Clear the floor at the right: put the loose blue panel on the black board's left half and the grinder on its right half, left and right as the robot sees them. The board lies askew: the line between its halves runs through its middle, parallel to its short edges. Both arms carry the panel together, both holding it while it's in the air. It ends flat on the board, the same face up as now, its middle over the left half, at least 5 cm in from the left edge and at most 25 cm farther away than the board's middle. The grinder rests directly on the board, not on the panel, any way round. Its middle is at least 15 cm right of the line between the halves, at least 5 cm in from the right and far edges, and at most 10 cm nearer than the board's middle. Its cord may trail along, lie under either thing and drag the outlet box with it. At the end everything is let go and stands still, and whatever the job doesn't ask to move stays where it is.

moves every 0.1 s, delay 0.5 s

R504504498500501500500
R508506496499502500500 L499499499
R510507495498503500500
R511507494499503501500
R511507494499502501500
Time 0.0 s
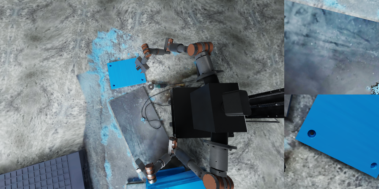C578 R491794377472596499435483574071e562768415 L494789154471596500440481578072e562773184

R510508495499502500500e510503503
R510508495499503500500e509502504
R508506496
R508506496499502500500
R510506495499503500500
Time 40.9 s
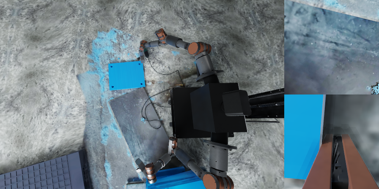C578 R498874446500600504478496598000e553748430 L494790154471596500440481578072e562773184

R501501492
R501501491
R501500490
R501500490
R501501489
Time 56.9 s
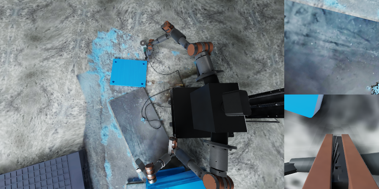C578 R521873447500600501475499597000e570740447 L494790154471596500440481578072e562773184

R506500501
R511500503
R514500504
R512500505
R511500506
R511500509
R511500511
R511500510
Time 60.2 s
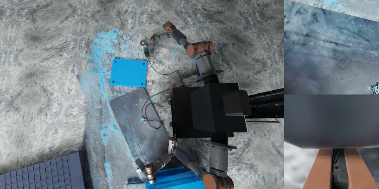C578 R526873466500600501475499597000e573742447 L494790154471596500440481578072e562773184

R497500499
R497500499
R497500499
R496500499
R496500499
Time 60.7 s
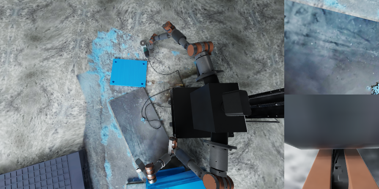C578 R526873466501600501474499597000e572742447 L494790154471596500440481578072e562773184

R496500499
R496500499
R495500499
R494501498
R500500500500500500500
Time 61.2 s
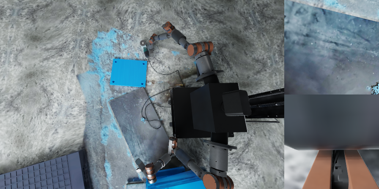C578 R526873467502600502474499597000e572742446 L494790154471596500440481578072e562773184

R500500500500500500500
R493505487498500502500
R501502496
hold
hold
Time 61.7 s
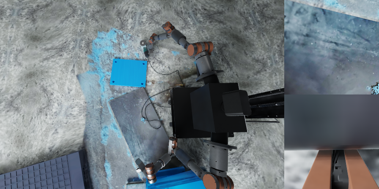C578 R526872468502600503475498597000e571742446 L494790154471596500440481578072e562773184

hold
R502500500
R504500501
R505498501
R506497502
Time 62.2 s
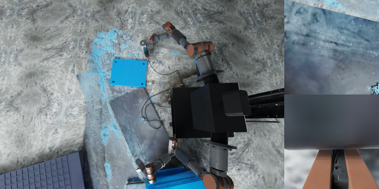C578 R525873467501600502475498597000e572742447 L494790154471596500440481578072e562773184

R505492502
R504487502
R503487502
R502487500
R501487497
R501487497
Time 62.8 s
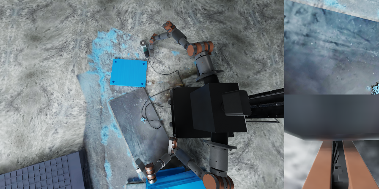C578 R526872466500600501475499597000e573739449 L494790154471596500440481578072e562773184

R500487497
R500487497
R500490499
R496495497500498502500
R491498493499497503500
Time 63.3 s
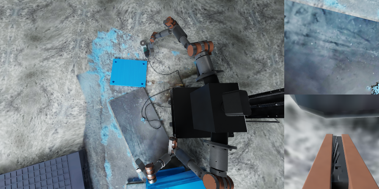C578 R527864465500600501475499597000e574732453 L494790154471596500440481578072e562773184

R490498492499497503500
R489498492499497503500
R490498491499497503500
R490498491499498504500
R494498496
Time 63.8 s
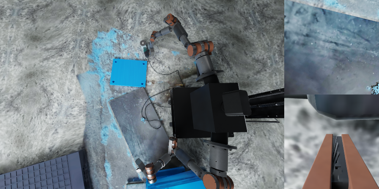C578 R526861463498600501472499596000e574727455 L494790154471596500440481578072e562773184

R494498496499498502500
R491498493499497503500
R490498492499497503500
R490498492499497503500
R491498493499498503500
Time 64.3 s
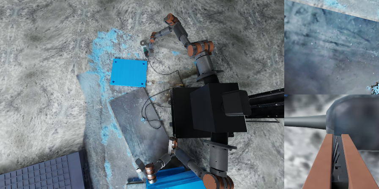C578 R520860458492600499469499595000e574727455 L494790154471596500440481578072e562773184

R492499494499498502500
R493499494499498502500
R493498495
R494499496500499502500
R494499496500498502500
